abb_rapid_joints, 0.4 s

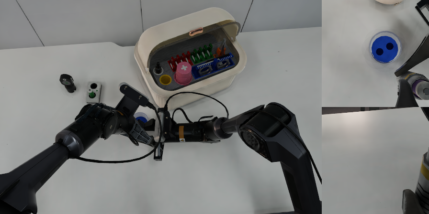R joints 33 134 -60 -52 -60 14, 317 83 81, 17 95 -27, 98 -18 -1, 29. L joints -34 95 -59 -4 32 12, 318 86 165, 33 -27 -90, -67 -74 -2, 36. Camera 9 43 896, 43 -5 -90, -11 -99 0
T_ROB_R: MoveAbsJ [32.7,134.2,-59.7,-52.4,-60.3,14.0], vmax, fine, tool0;
T_ROB_R: g_MoveTo 28.9;
T_ROB_L: MoveAbsJ [-33.8,95.2,-59.2,-4.4,32.5,12.3], vmax, fine, tool0;
T_ROB_L: g_MoveTo 35.7;

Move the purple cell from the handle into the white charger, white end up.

T_ROB_R: g_MoveTo 18.7;
T_ROB_L: MoveAbsJ [-33.9,96.0,-58.0,-4.6,30.4,12.3], vmax, fine, tool0;
T_ROB_L: g_MoveTo 30.2;
